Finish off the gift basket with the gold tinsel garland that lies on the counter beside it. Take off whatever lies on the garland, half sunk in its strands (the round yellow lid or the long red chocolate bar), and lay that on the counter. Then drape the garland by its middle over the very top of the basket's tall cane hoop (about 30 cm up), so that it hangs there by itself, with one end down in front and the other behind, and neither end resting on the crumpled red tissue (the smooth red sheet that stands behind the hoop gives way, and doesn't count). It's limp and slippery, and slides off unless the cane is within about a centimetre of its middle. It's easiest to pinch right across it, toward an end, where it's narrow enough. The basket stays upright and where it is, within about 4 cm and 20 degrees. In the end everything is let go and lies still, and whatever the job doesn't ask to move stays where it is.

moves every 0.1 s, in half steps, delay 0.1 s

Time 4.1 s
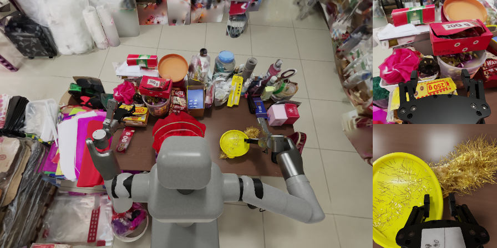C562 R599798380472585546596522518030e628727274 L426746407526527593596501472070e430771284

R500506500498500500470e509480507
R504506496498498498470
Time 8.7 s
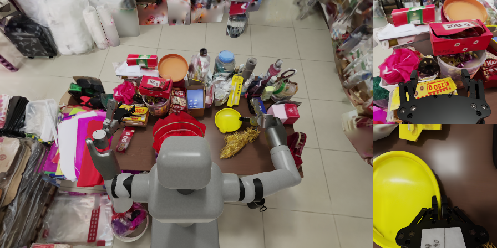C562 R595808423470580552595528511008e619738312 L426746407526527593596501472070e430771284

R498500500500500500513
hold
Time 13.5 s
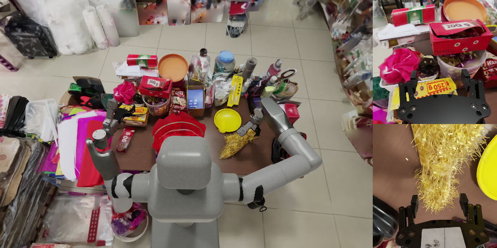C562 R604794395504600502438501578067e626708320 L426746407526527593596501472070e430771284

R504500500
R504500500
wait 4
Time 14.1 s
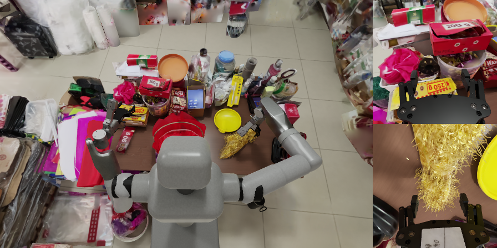C562 R605794395504600502438501578067e626708320 L426746407526527593596501472070e430771284

R502520500507500491500
R504542502517500483500
R497552492513498483500
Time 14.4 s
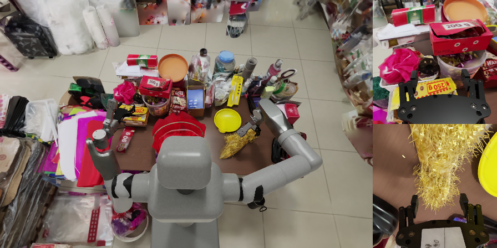C562 R606797396511599509439499579067e626709319 L426746407526527593596501472070e430771284

R497544490507498489500
R496536494506498494500
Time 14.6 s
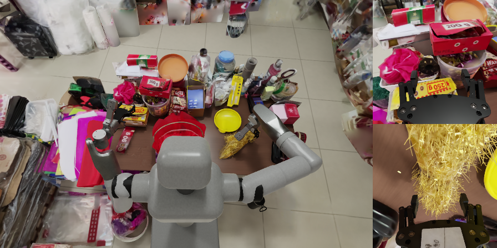C562 R606802395515598513438499579067e627710318 L426746407526527593596501472070e430771284

R498520496
R496518496
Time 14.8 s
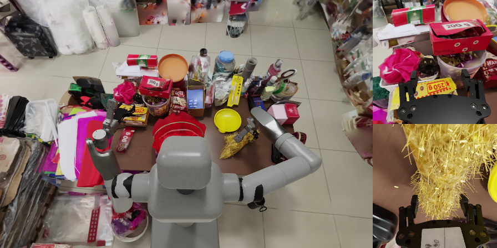C562 R606804395517598514438500578067e626711318 L426746407526527593596501472070e430771284

R496518500e495494512
R498520498e495494512
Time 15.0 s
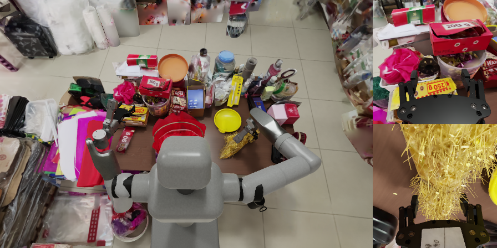C562 R606806395516598514438499578067e626710319 L426746407526527593596501472070e430771284

R500512500
R500512500
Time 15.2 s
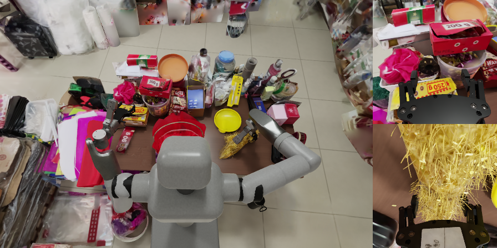C562 R606807395517598514438499578067e626710320 L426746407526527593596501472070e430771284

R498516500
R498516500
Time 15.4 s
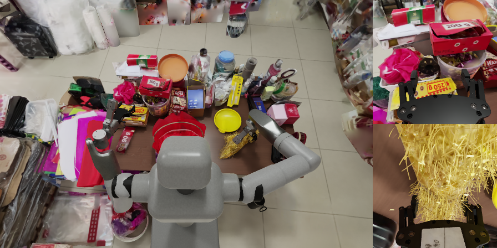C562 R606808395517598514438499578067e626710320 L426746407526527593596501472070e430771284

R498512498
R500506498498500500460
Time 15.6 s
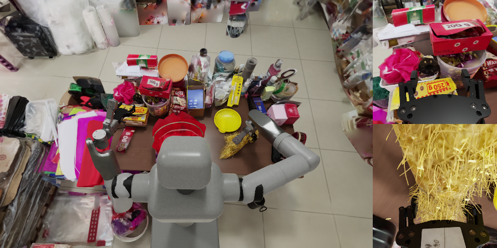C562 R606809395517598514438499578067e625711320 L426746407526527593596501472070e430771284

R500502500498500500460
R498502500500500500460
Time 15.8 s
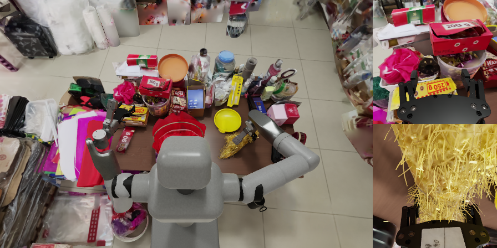C562 R606809395517598514438500578058e625711321 L426746407526527593596501472070e430771284

R498502498500500500460
R498502498500500500460
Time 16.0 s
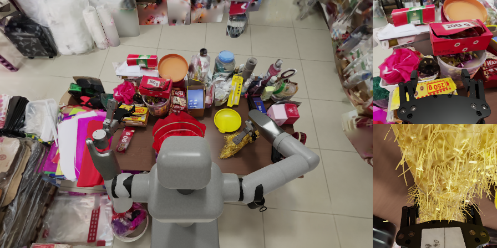C562 R606809395517598514438500578058e625711321 L426746407526527593596501472070e430771284

hold
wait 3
R489456493
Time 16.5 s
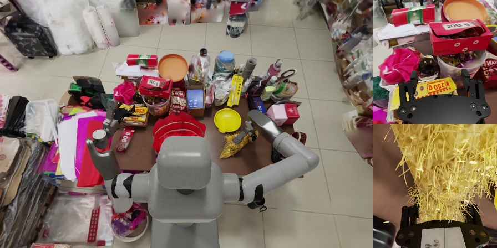C562 R606810395517598514438500579058e626711320 L426746407526527593596501472070e430771284

R481412485
R478384498
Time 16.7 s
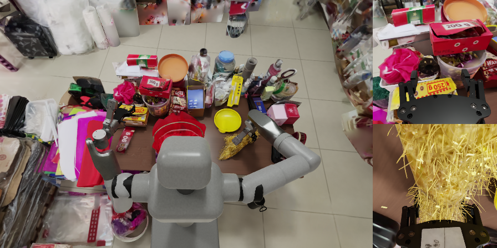C562 R604802392517598512438501578058e627709318 L426746407526527593596501472070e430771284

R478384498
R476390498502490500490
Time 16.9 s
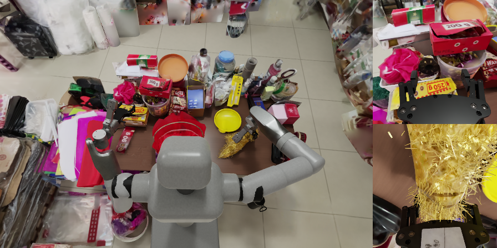C562 R602791391517598512438501578058e628706316 L426746407526527593596501472070e430771284

R476394498504482500490
R474398500504472500490
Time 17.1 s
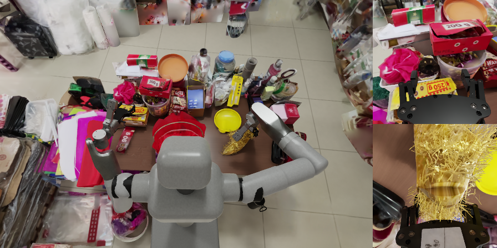C562 R599781390516598513433502574058e629702314 L426746407526527593596501472070e430771284

R472400500504466500490
R476400502506464498490
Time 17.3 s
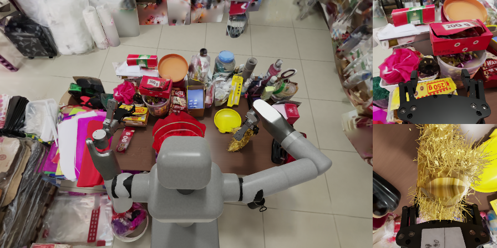C562 R595772389514598514424501565058e629697313 L426746407526527593596501472070e430771284

R476400502506464500490
R474400500504464500490
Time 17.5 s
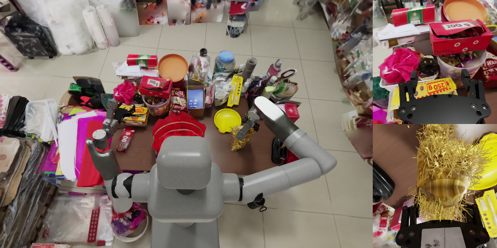C562 R592763388511598517416500554058e629691311 L426746407526527593596501472070e430771284

R474400500506464498490
R474400500506464498490
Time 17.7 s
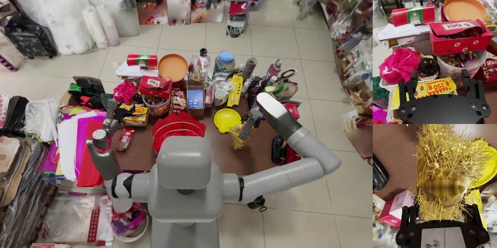C562 R589754387509598519409500542058e628685310 L426746407526527593596501472070e430771284

R474402500504464498490
R476402502506464498490
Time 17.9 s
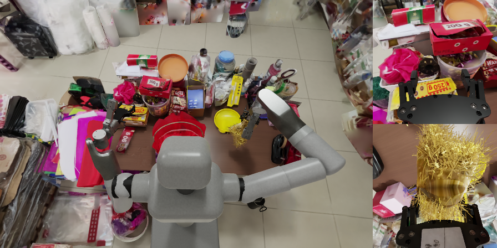C562 R586744386506598519404500529058e627679308 L426746407526527593596501472070e430771284

R476402500506464500490
R474404498504464500490
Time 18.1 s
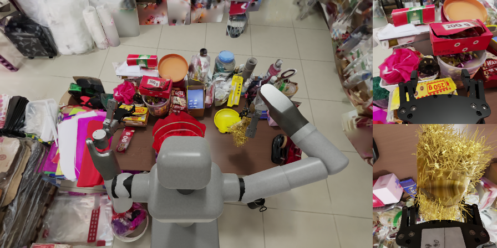C562 R582735385503598521401500515058e625674307 L426746407526527593596501472070e430771284

R474404500504466498490
R488440503506482498490
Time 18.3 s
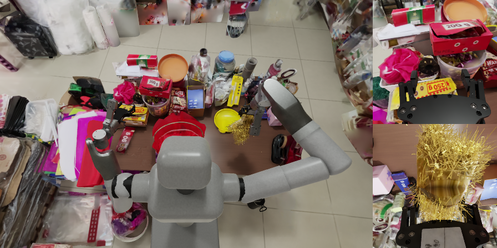C562 R579726384500598521400500501058e623669306 L426746407526527593596501472070e430771284

R500476506506496498490
R502496502
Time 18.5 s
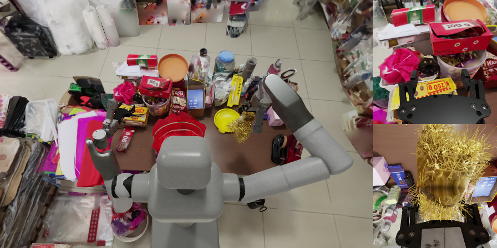C562 R579724385501597523400501500058e622667305 L426746407526527593596501472070e430771284

R500496500
R500496500
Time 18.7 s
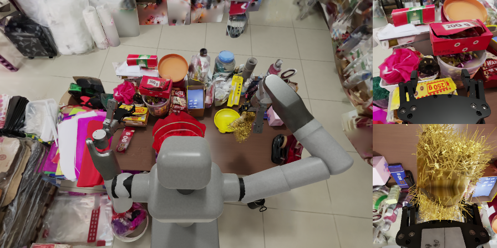C562 R579724385501597523400501500058e622667305 L426746407526527593596501472070e430771284

R500496502
hold
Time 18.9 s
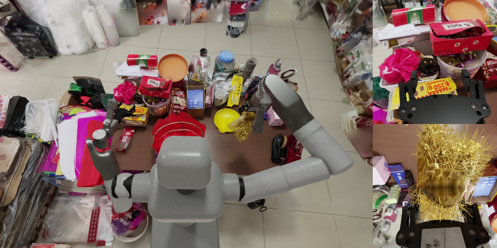C562 R579724385501597523400501500058e622667305 L426746407526527593596501472070e430771284

hold
hold
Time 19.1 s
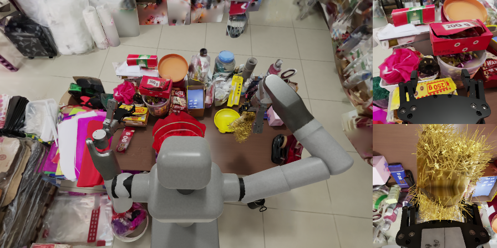C562 R579723385501597523400501500058e622667305 L426746407526527593596501472070e430771284

hold
R471498494
R441498488
R427498483
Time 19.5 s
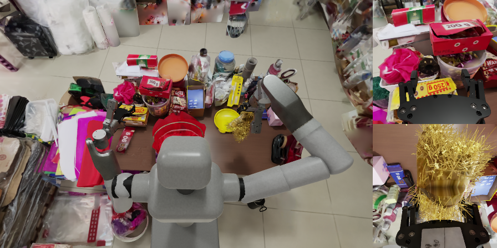C562 R573723384500597524400500500058e621665306 L426746407526527593596501472070e430771284

R457500489
R457502489
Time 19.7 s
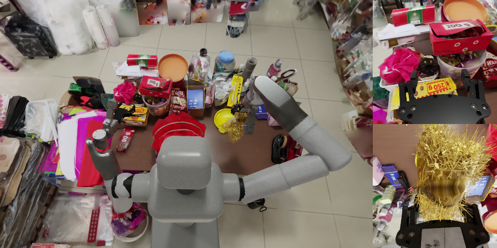C562 R568723383501597524400501499058e619663308 L426746407526527593596501472070e430771284

R441502486
R428500481
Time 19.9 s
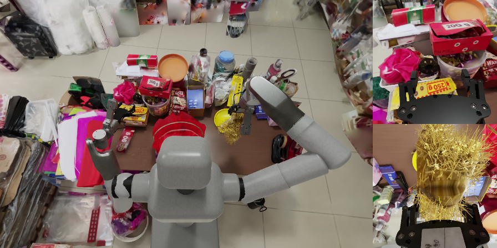C562 R562723382500597524400500500058e616660309 L426746407526527593596501472070e430771284

R457502489
R457502489
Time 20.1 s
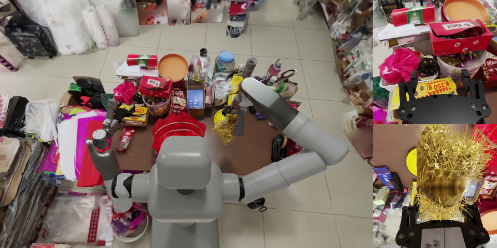C562 R557722381501597524400501500058e614658311 L426746407526527593596501472070e430771284

R439502487
R427500483498500500490
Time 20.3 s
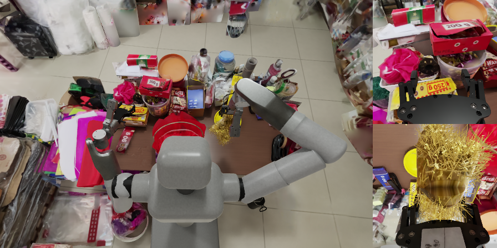C562 R551722379500597524400500500058e611655312 L426746407526527593596501472070e430771284

R457502489
R459502491
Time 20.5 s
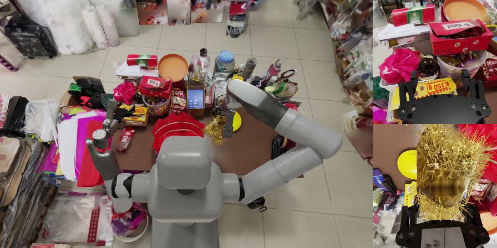C562 R546722378500597523400500500058e608653314 L426746407526527593596501472070e430771284

R441500488
R427500487
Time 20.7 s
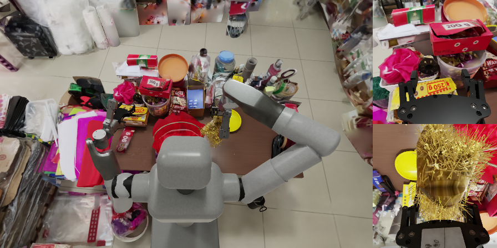C562 R540722377500597523400500501058e604651316 L426746407526527593596501472070e430771284

R457502493
R457502493498498500490e458476507
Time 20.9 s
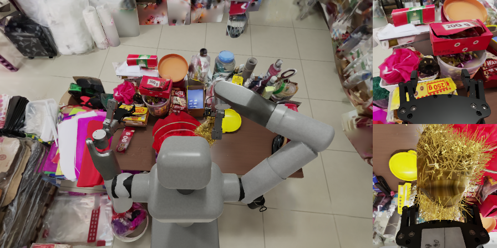C562 R535722376500597523400500500058e600649317 L426746407526527593596501472070e430771284

R439502493494500500490e443470514
R431500493
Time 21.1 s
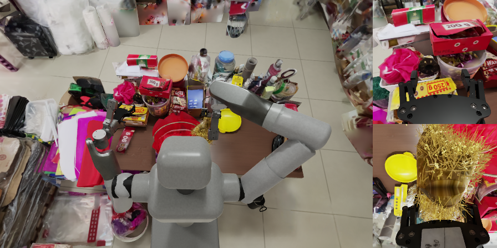C562 R529722375499598521400499500058e595646319 L426746407526527593596501472070e430771284

R458502497
R456502495494500500490
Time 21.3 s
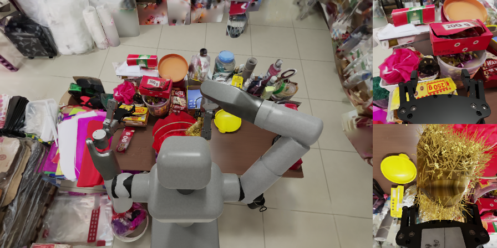C562 R524722375500598521400500500058e590644321 L426746407526527593596501472070e430771284

R439504495492500501490
R428504497492500499490
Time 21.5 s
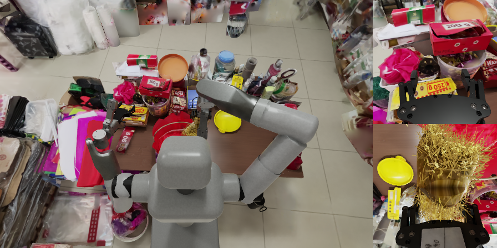C562 R517722374499598518400499500058e585643323 L426746407526527593596501472070e430771284

R456504497
R456506505496500498490e449492510
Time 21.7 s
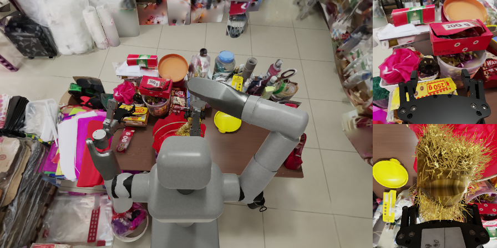C562 R512723374500599516400500500058e580643325 L426746407526527593596501472070e430771284

R443508510492500499490e431494517
R443510512492500499490
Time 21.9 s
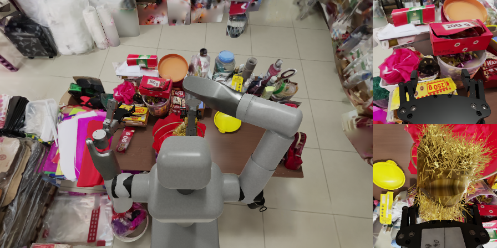C562 R506723375500599513400500500058e574642327 L426746407526527593596501472070e430771284

R458520531488500499490
R468530549484500499490
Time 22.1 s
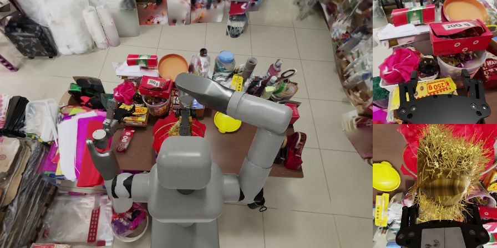C562 R501724377500600509400500499058e568644331 L426746407526527593596501472070e430771284

R474532550484502499490
R482538550486502501490e451536540
